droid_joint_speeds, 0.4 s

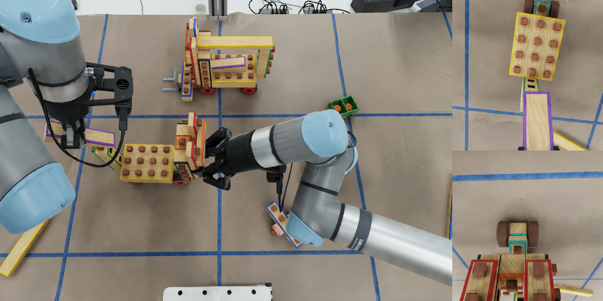R joints 29 -57 89 -29 115 183, 388 39 171, 3 76 -65, -100 4 0, 32. L joints -43 -131 -120 -40 -111 33, 422 259 284, -4 28 -96, -99 -12 1, 31. Camera 186 -21 805, 35 -1 -94, -2 -100 0

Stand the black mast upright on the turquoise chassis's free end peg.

[0.00, 0.00, 0.00, 0.00, 0.00, 0.00, 1.00, 0.00, 0.00, 0.00, 0.00, 0.00, 0.00, 1.00]
